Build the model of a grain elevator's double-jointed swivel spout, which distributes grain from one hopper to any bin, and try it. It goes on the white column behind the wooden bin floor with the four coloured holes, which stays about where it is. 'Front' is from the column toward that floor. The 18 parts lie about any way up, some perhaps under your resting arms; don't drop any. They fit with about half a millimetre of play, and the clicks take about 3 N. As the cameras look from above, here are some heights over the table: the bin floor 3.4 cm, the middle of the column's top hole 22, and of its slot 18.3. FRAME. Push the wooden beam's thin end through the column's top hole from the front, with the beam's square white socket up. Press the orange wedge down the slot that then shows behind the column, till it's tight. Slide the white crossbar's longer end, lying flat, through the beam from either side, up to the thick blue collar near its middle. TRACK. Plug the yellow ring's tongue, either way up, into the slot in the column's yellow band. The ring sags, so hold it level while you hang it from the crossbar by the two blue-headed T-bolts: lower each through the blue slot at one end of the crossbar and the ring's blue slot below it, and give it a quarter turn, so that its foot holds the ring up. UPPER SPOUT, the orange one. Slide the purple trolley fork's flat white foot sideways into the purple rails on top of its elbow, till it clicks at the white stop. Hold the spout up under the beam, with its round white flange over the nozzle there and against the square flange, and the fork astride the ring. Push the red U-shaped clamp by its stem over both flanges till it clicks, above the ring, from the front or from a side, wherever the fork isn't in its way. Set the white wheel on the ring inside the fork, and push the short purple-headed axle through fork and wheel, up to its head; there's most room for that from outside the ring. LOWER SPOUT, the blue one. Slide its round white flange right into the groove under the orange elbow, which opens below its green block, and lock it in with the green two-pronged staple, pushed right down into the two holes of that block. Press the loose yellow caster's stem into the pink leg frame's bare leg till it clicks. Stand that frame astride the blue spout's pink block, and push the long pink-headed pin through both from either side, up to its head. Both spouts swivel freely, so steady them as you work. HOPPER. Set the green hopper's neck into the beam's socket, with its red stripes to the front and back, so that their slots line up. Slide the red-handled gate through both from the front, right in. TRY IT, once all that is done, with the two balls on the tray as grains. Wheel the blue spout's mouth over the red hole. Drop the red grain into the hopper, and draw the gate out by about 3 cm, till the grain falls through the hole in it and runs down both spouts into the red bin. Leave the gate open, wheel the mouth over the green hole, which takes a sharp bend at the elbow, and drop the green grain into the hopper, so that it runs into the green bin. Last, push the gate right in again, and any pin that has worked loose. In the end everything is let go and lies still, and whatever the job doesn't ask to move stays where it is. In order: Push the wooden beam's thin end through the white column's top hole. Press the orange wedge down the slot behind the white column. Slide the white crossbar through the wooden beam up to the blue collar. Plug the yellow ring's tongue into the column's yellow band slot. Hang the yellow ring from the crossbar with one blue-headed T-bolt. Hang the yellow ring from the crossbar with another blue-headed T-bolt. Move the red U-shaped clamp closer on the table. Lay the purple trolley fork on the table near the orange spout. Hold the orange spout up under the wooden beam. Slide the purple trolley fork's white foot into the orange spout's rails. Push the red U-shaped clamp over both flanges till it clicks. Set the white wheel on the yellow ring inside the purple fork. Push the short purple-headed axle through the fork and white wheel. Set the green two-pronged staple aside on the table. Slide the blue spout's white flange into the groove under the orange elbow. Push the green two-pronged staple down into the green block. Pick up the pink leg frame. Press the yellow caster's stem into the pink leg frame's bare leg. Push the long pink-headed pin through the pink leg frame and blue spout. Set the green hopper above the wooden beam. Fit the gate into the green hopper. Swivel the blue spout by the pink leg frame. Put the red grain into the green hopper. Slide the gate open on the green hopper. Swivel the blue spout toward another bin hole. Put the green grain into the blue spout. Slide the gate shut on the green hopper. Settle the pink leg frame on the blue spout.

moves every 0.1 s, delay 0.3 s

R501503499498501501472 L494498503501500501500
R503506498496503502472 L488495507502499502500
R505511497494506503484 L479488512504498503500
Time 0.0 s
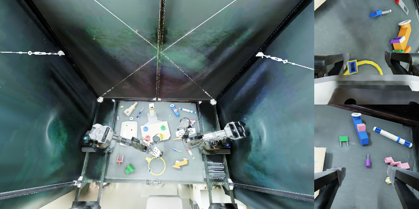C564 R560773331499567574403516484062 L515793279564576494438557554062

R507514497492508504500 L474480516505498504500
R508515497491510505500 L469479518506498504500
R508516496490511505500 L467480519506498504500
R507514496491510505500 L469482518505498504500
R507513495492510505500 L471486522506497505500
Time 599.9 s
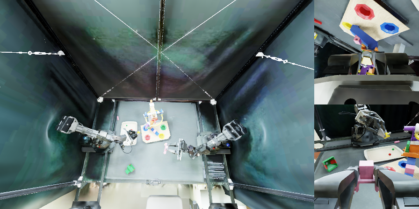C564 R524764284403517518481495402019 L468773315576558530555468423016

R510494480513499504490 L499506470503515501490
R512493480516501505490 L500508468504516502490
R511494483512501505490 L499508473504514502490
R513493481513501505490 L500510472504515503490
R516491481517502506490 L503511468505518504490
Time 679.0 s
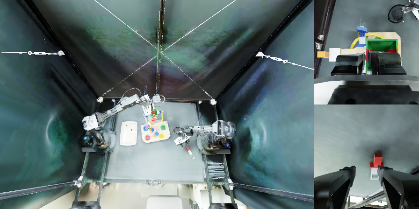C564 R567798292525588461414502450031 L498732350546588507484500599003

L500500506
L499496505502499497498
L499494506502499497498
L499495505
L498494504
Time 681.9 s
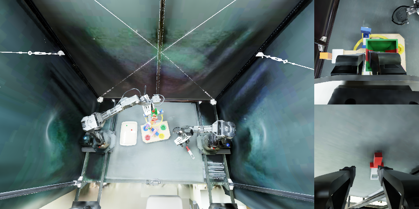C564 R567798292525588461414502450031 L498734352548587510483498598003

L503510501
L502512501
L503513501
L502514501
L501515500
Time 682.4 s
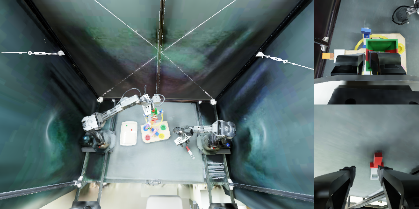C564 R567798292525588461414502450031 L498732352547587511483496599003

L501515500
L501515500
L501515500
L500514500
L500515500
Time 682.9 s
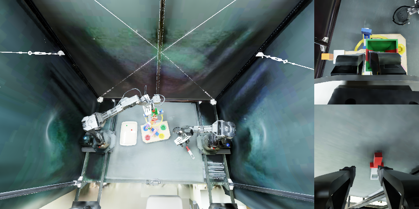C564 R567798292525588461414502450031 L498734352548587511483496598003

L500513500
L500511499
L500513499
L500512499
L500512499
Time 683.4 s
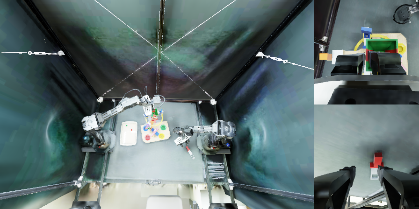C564 R567798292525588461414502450031 L499736352547587511483497598003

L499512500
L499512499
L499512500
L500514500
L500514500
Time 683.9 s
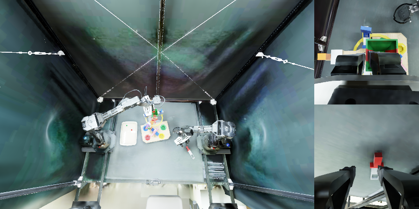C564 R567798292525588461414502450031 L499737352547587511483497598003

L500500500500500500498
hold
hold
hold
hold
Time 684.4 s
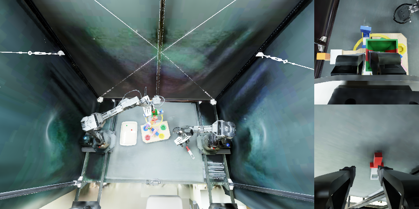C564 R567798292525588461414502450031 L498737352548587511483497598003

L500501501500500501498
L500501500500500503498
L501502501
L502504500
L501505500
L500504500
L500505500
L500506500
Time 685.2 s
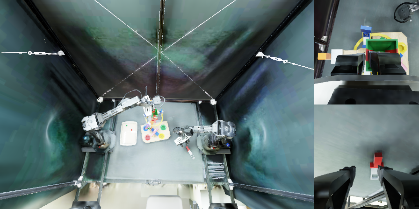C564 R567798292525588461414502450031 L498737352546588511483496599003

L499508500
L499509500
L500500500500500500498
L500500500
hold
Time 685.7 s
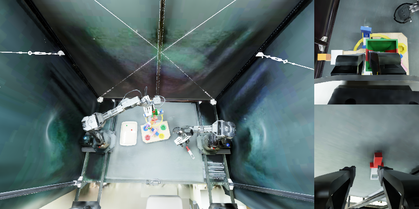C564 R567798292525588461414502450031 L499737352547588512483496598003

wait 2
L499500501
L498500501499500501498
L498502502
L498503502
L499503502
L499505502
L499506501
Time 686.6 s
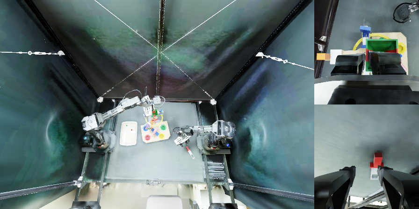C564 R567798292525588461414502450031 L499737352547588511483497599003

L499508502
L498509501
L498510501
L498511501
L498513501
L499512501
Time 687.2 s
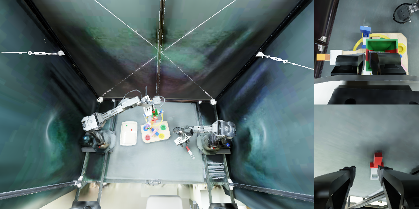C564 R567798292525588461414502450031 L499737352547587511483497599003

L499510502
L499509501
L499509501
L499510501
L499507501
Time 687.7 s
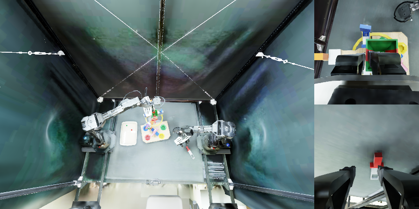C564 R567798292525588461414502450031 L499740352547588511483497599003

L498507500
L499507501
L499507501
L499507501
L499506501
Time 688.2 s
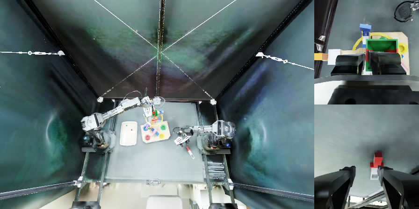C564 R567798292525588461414502450031 L499740352547587511483497599003

L499506501
L498507501
L499506501
L500500500500500500498
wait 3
L499500500
L498500500
L497500501500499499498
L496501500
L497503499
L497504500
L497504500
L497505500
L497505500
L497505499
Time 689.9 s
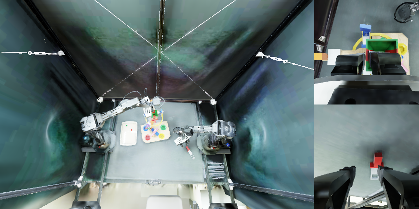C564 R567798292525588461414502450031 L499740352549587511483497598003

L497505500
L497505500
L497504500
L497506500
L497505500
L498504500
L499502500500500501514
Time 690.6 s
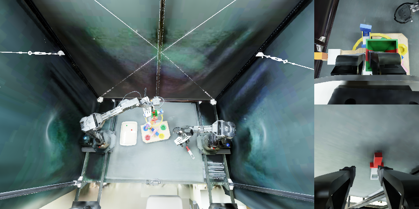C564 R567798292525588461414502450031 L498741352549586512483497598003

L500499500500500500510
L499499500500500500506
hold
hold
hold
hold
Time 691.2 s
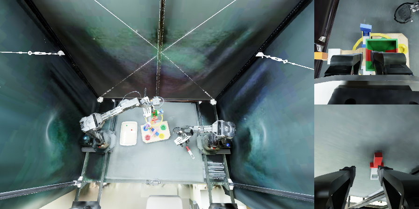C564 R567798292525588461414502450031 L498741352549586512483497598012

L499498500
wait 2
L500498500
hold
R504502500
R510505499500501499500 L500498500
R516509497
R518511496500501500500
R515510496
R511511496
R508511495
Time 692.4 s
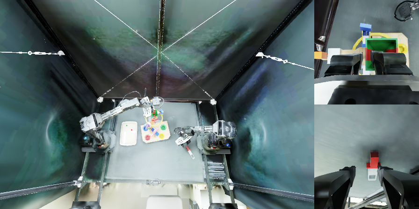C564 R570800291526588461413503451031 L498741352549586511483497598012

R507510496
R506510495500500500500
R506509496
R505508496
R506508496
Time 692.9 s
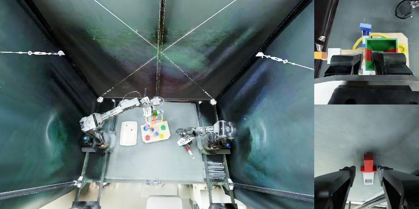C564 R574804290524589461412502452031 L498741352549587511483497598012

R505508496
R504508497
R504505498
R504503498
R504502498
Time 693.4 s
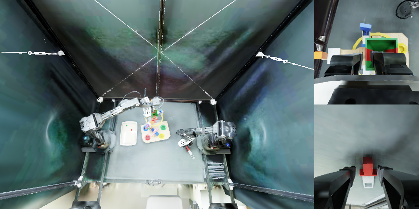C564 R575807289523589461412502452031 L498741352549587511483497598012

R504502498
R503502499
R503502499
hold
hold
hold
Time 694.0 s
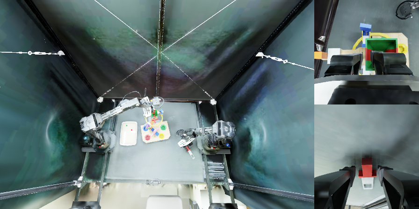C564 R575807288524589461412502452031 L498741352549586511483497598012

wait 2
R500500500500500500468
R500500500500500500468
R500500500500500500482
R500500500500500500488
R500500500500500500488
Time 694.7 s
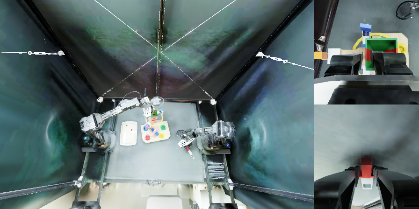C564 R576808288524589461413503452013 L498740352549586512483497598012

R500500500500500500488
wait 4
R500493500 L497495500500500500517
R500486500 L495490499500500500517
R498475501500498501490 L491485498500500500511
R495468501500496502490 L488484498
R488471504501491505490 L482489498500501502500
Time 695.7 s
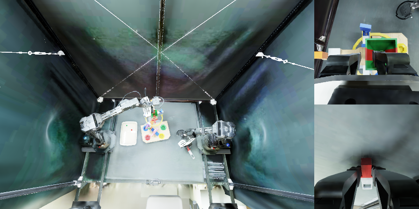C564 R576807288525588461413503451013 L498740351549586511483497598023

R485477505501486506490 L478495497500502504500
R482483506501482507490 L471503495499503505500
R480485507501480508490 L465512494499504507500
R479488508501481508490 L463522494498505508500
R480490507501482507490 L463529494498504509500
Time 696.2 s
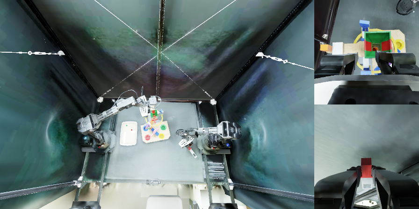C564 R575797289528589465422500438013 L490733349548587511486495599029

R483491506501486506490 L470529495498503507500
R484491506501488506490 L472531495498503506500
R483491506501487506490 L472535495498503506500
R482491506501486505490 L471537495497503507500
R482491505501486505490 L470538494497503507500
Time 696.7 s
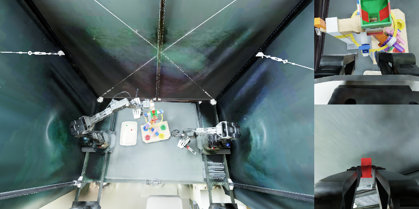C564 R571794292529592472439495421013 L478740347541591508492495600029

R482490505501486505490 L469539492497503507500
R482490506501486506490 L469539492497503506500
R481490506501486506490 L469538491497503506500
R481490506502486506490 L469539490496502506500
R481489505502486505490 L469539489496503506500
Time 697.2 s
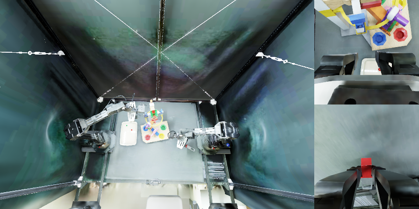C564 R567792294530593479458492409013 L466752344535593505498496600029

R481489505501486505490 L472541489496503506500
R480489505501486505490 L474543489497502506500
R481488505501486505490 L476544489497502506500
R480488505502486505490 L483547492497501505500
R480488505502486505490 L489550495497500504500
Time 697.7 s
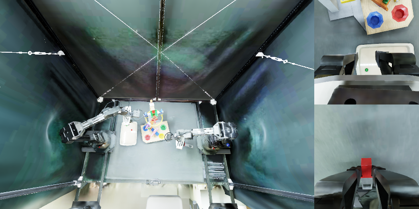C564 R562790296529595486480492402013 L454766340530595501504498600029

R480487505502486505490 L493551497497500503500
R479486505502484505490 L492553495497500503500
R476484506502481506490 L490553495497499504500
R481487504502487505490 L490540495497499504500
R480486504502487505490 L490532495497499504500
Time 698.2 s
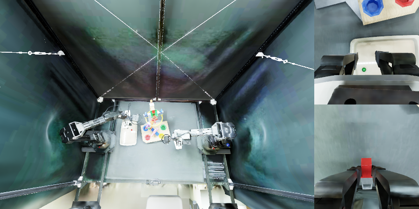C564 R557787299528596494503493400013 L450782338529596500506498600029

R477484505502483505490 L488531494497499504500
R474482505503480505490 L489525495497499504500
R474480505503479505490 L490518495497499504500
R474479504503479504490 L491514495496499504500
R473479504504479504490 L491513495497500504500
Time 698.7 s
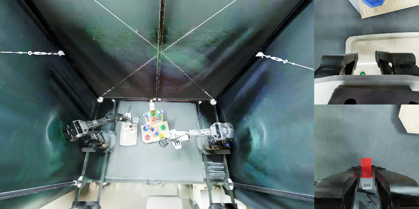C564 R551783302524597503530496405013 L449794338529596501505498600029

R473478504504480504490 L492512495497500504500
R473477503504479504490 L492512495497500504500
R473476503505479504490 L493509497498499504500
R473475503505479504490 L496506498
R474475503505480504490 L497503498
